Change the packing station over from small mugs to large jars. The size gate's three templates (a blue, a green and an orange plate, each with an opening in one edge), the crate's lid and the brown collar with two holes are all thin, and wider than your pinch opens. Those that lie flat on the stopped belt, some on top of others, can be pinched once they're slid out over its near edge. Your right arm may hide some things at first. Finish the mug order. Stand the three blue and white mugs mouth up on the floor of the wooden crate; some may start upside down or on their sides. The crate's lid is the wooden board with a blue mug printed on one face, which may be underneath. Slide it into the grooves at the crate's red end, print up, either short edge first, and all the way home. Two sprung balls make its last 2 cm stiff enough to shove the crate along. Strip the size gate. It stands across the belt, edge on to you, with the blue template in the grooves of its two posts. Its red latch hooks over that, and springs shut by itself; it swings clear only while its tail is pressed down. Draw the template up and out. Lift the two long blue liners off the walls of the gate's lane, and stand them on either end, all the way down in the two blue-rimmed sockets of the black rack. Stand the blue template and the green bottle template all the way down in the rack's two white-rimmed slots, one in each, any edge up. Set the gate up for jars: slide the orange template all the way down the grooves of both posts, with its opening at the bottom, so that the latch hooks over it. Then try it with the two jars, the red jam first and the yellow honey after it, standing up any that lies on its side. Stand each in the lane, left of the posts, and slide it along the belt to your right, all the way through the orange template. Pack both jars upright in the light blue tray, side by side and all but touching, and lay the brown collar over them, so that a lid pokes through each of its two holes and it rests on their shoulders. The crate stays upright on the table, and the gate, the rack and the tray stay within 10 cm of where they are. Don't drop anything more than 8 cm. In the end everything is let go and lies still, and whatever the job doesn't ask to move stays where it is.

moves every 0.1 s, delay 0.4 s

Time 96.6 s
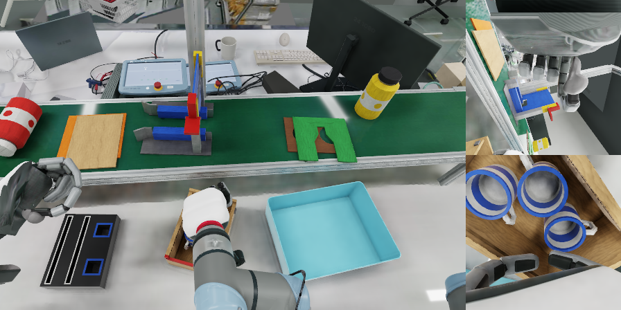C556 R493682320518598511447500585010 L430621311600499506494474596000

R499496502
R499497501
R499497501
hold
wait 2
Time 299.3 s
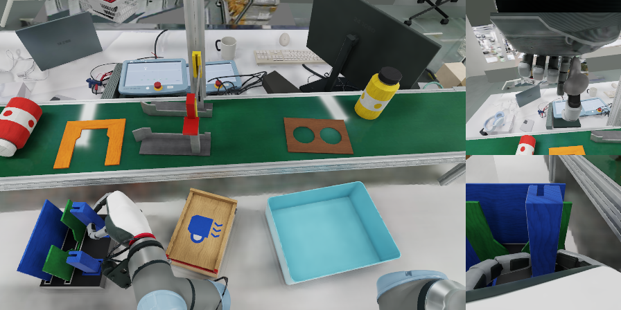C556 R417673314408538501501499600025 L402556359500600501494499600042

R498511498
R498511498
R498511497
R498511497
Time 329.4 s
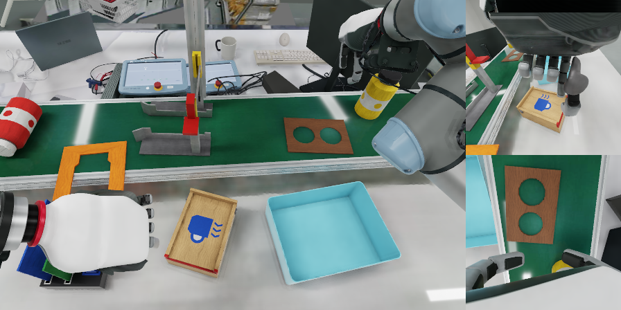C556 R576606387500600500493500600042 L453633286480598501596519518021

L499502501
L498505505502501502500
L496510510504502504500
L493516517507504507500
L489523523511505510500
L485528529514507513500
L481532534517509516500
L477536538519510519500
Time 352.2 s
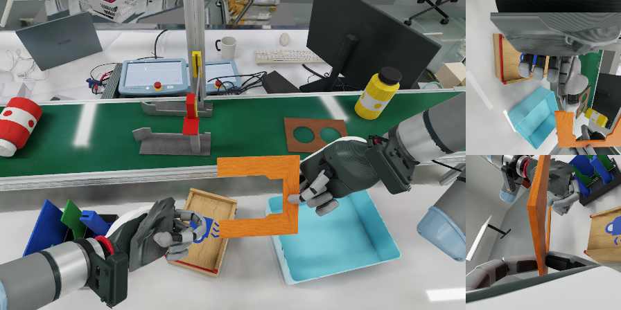C556 R534626309416528454489575566003 L491638297600493501504572570000

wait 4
R500499500
R499496502499502501500
R498491504497505502500
R497485507495509504500
R496478510492513505500
R496472513489517506500
R496467516487521507500
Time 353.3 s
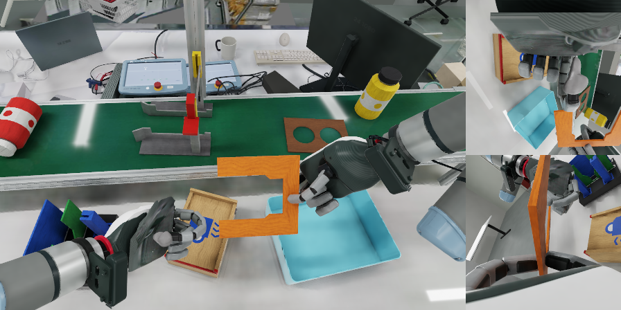C556 R534626309416528454489575566003 L491637297600493501504572570000

R497462518484524509500
R498458520482526510500
R500456522480528510500
R504455523478529510500
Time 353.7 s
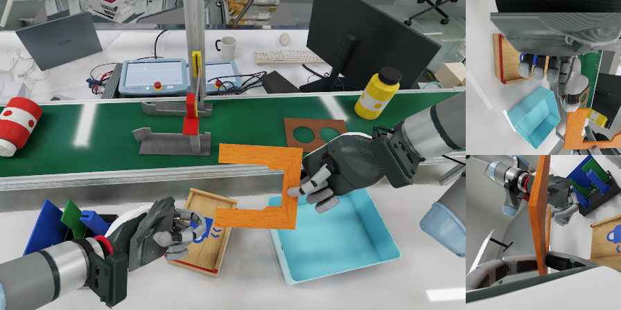C556 R533622311411522461493578562003 L491637297600493501504572570000

R507455525477530510500
R510455525476531510500
R512456524475531510500
R515458523474532509500
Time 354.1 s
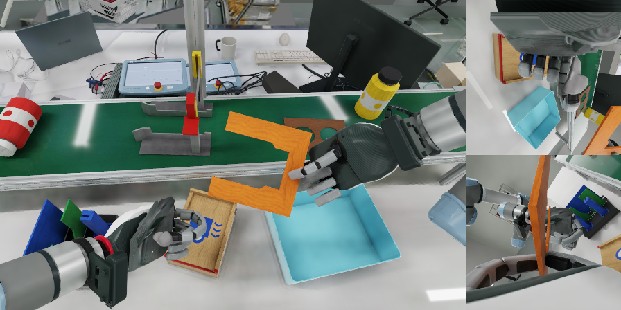C556 R532610317402509482499587549003 L491637297600493501504572570000

R518461521473531509500
R521464519472530508500
R523468517472529507500
R524472515473528507500
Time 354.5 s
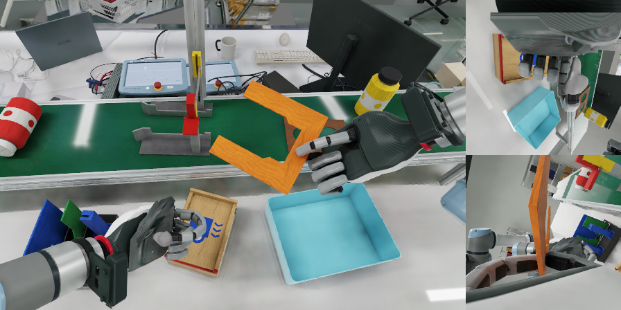C556 R534600323400499507501595531003 L491638297600493501504572570000

R525476512474526506500
R525479510476525505500
R524483507477522504500
R523487506479520503500
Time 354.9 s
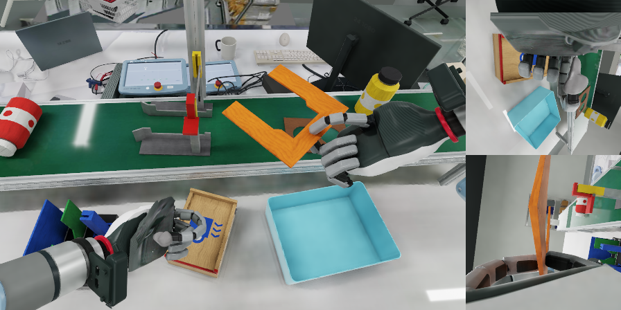C556 R539592327404497529500599511003 L491638297600493501504572570000

R521490503481517502500
R518492502484515502500
R515494501487512501500
R510495500491508501500
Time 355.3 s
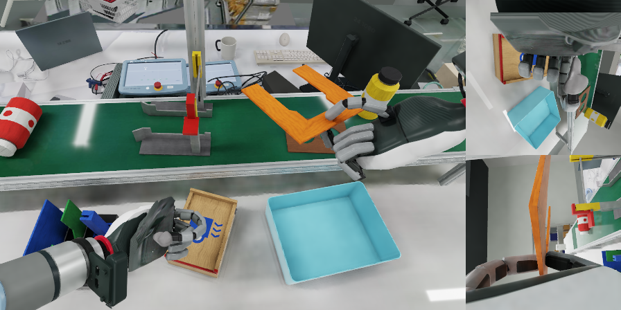C556 R544586329413500549495599491003 L491638297600493501504572570000

R507497500494505500500
R504498500497503500500
R502499500
hold
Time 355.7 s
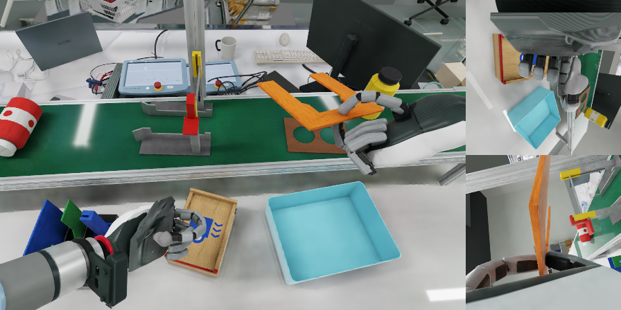C556 R549584330420506559491597478003 L491638297600493501504572570000

hold
hold
hold
R500500501
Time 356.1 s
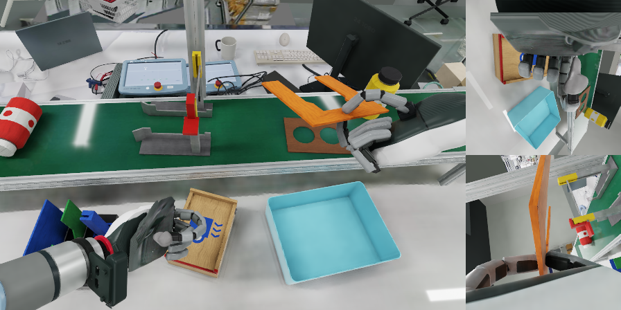C556 R550584330422508562490596475003 L491638297600493501504572570000

R499501505499502500500
R498502511498504500500
R496503518497507500500
R494504526495510500500
R491505532494513501500
R489505539492516501500
R487505545491519501500
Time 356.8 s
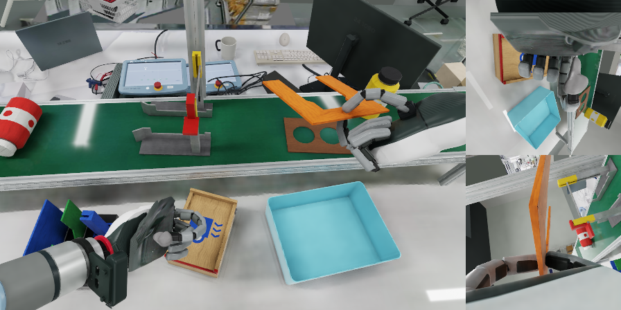C556 R550583331423509563490596474003 L491638297600493501504572570000

R485505549490522502500
R483504553488525503500
R482504556487527504500
R479503557486529505500
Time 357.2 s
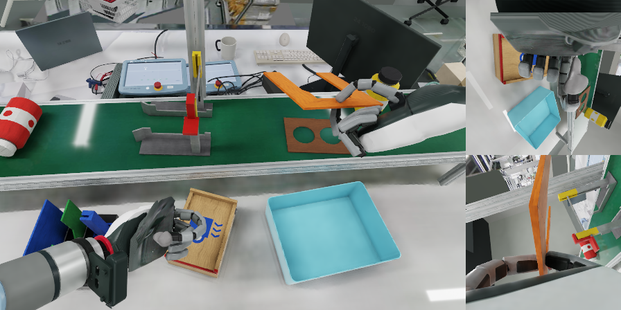C556 R549584338430512570486595471003 L491638297600493501504572570000

R477502557485530506500
R474501556484531508500
R471499554483532509500
R467498552483533511500
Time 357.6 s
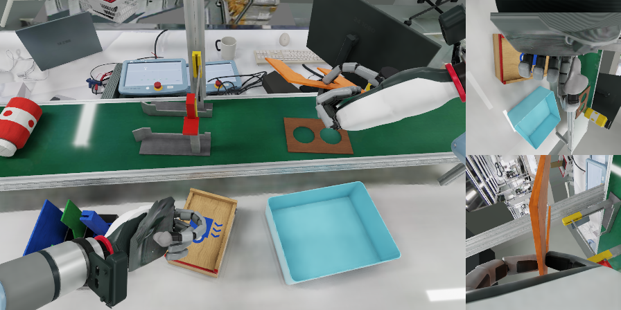C556 R545585353448518583476591465003 L491638297600493501504572570000

R464496548482534512500
R460495544481534514500
R457493540481534515500
R453492535480534517500
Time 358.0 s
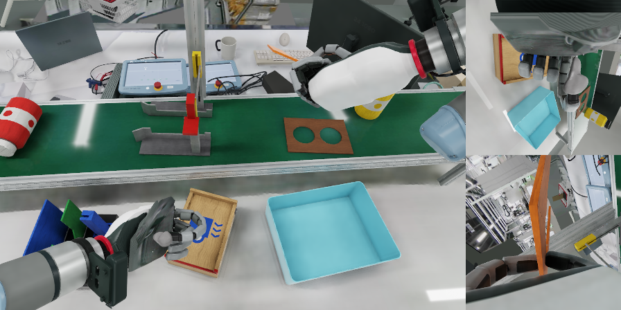C556 R540585365467526591463585462003 L491638297600493501504572570000

R450490530480533518500
R446489524480532519500
R443487519480531520500
R441486515480530521500
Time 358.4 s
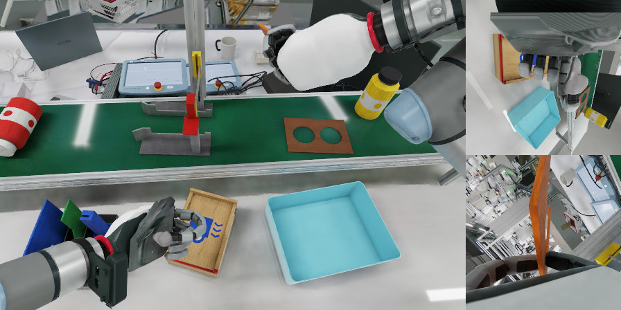C556 R532584377490538592443574464003 L491638297600493501504572570000

R439484510480528522500
R438483507481527522500
R437482503481525522500
R438482500482523522500
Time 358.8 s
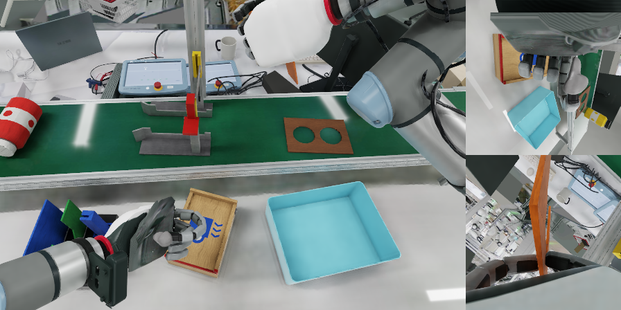C556 R520581384508552585424558471003 L491638297600493501504572570000

R439481498483521521500
R442481496484519520500
R445481495485517519500
R449482494487515517500
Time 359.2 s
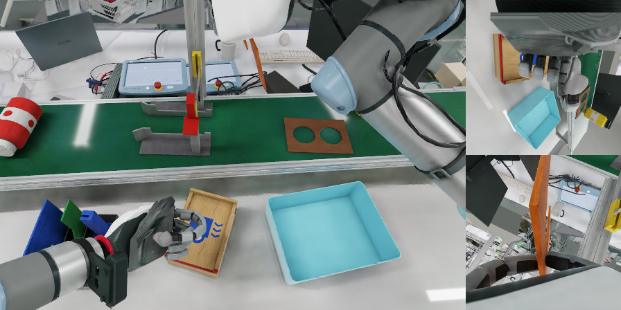C556 R507577386515567573409539483003 L491638297600493501504572570000

R455484494488513515500
R461486494490510513500
R468489494492508511500
R476492495494505508500
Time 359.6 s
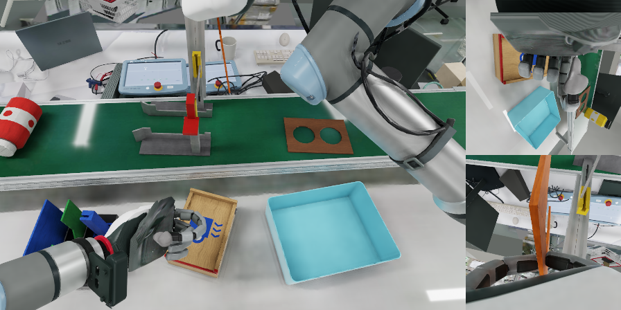C556 R493573386514579560402521496003 L491638297600493501504572570000

R484495496497503505500
R490497497498502503500
R493499498
R495500499
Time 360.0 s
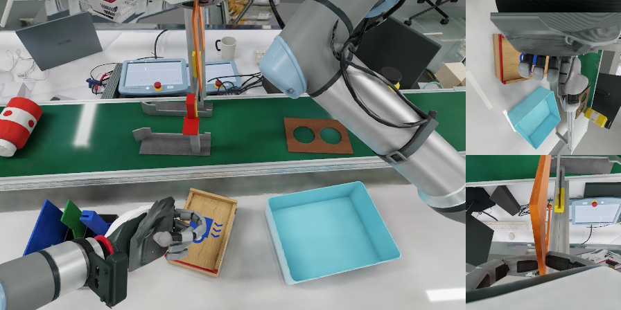C556 R484569385510585552401510504003 L491638297600493501504572570000

R496501499
R497501499
R498501499
hold
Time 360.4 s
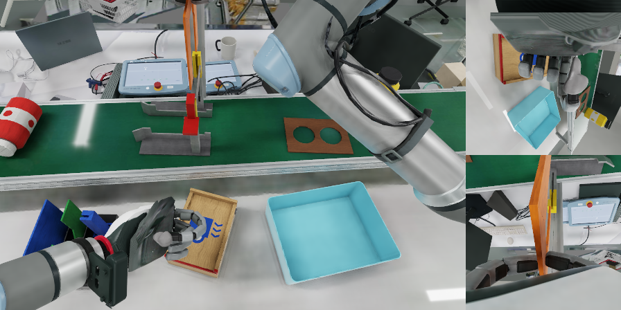C556 R482568384509586550400507506003 L491638297600493501504572570000

hold
hold
hold
hold
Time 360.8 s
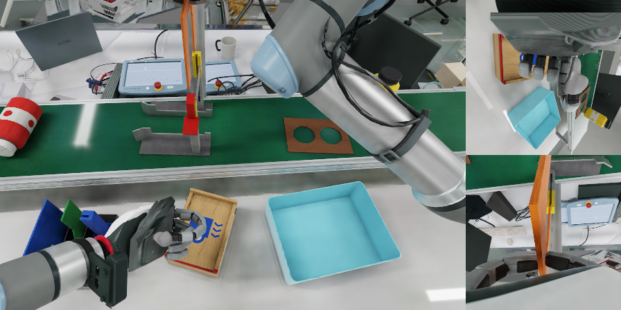C556 R481568384508586550400506506003 L491638297600493501504572570000

L498499504500498500500
L493495516500493499500
L484490533500486498500
L472482552500476497500
L458472571502467494500
L443460584504460492500
L428448592507454489500
L440456572506464491500
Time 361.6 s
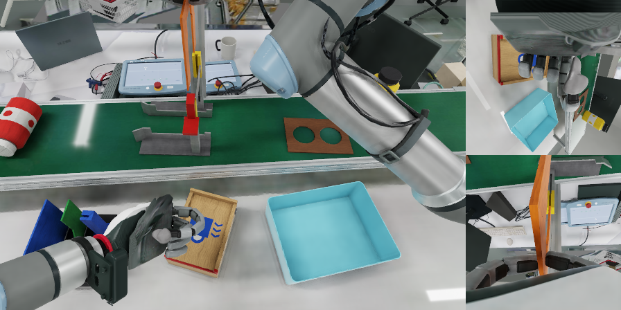C556 R481568384508586550400506506003 L489636301599493508500572570000

L430446570509462488500
L421436565512460486500
L409422563517457484500
L426435547514466487500
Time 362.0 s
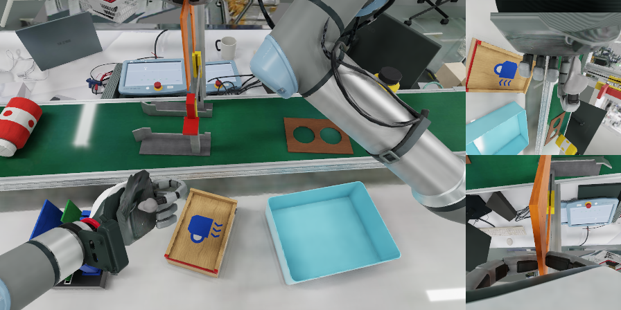C556 R481568384508586550400506506003 L478629319593487535484571569000

L423428540517467486500
L424425530519469485500
L423420523521470485500
L427421516521473485500
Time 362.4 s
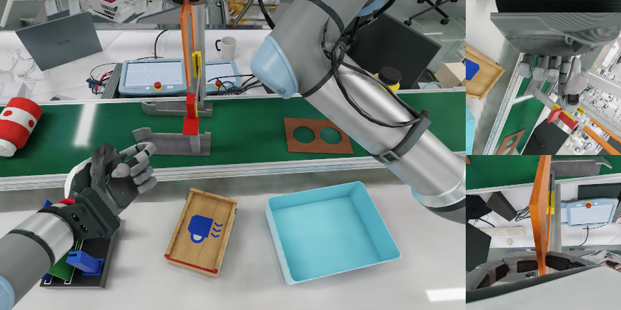C556 R481568384508586550400506506003 L460615336574473562468567567000

L437429509520478487500
L453445504516484490500
L469464501511490494500
L482479500506494497500
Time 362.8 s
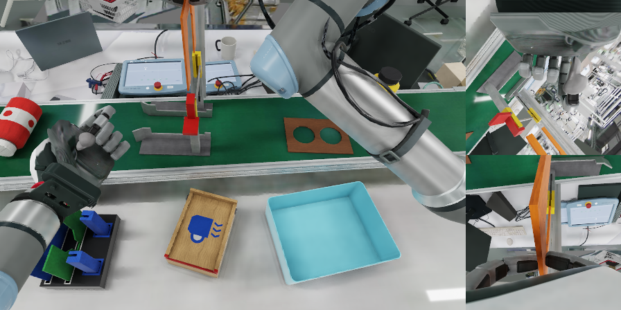C556 R481568384509586550400506506003 L442597344551456573458562567000

L490489500503497498500
L495495500
L497497500
L498498500
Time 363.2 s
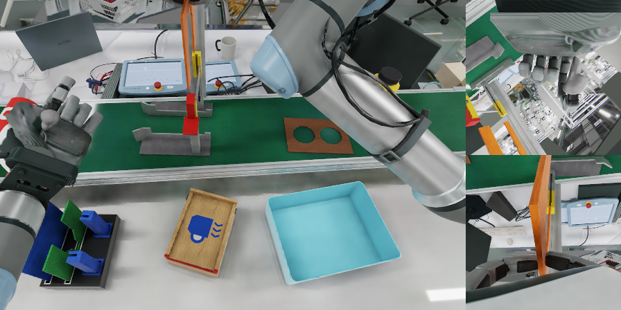C556 R481568384509586550400506506003 L430583346536441573454557568000

hold
hold
hold
hold
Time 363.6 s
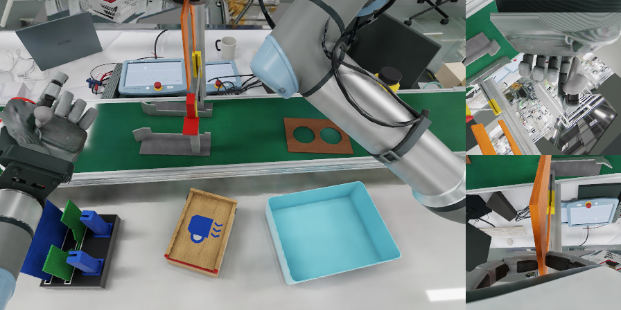C556 R481568384509586550400506506003 L428581346533440572453556568000

hold
L503502501500500502500
L510507503498500506500
L522514507496501512500
L536523511493501518500
L549532514491502526500
L560540516488503532500
L569546516486504538500
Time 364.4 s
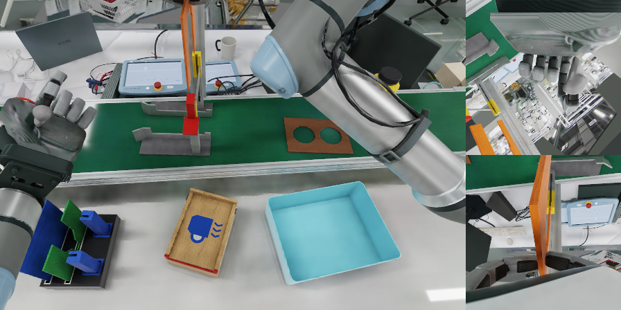C556 R481568384509586550400506506003 L428581346534440573452555568000

L575550515484505543500
L578552512482506546500
L577551509481507548500
L574549504480507549500
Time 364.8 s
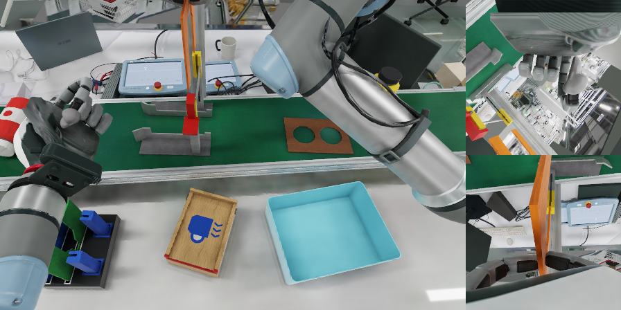C556 R481568384509586550400506506003 L441589350548456576441548565000

L568544500480507549500
L561539495480508547500
L552532491481508544500
L543526489482507540500
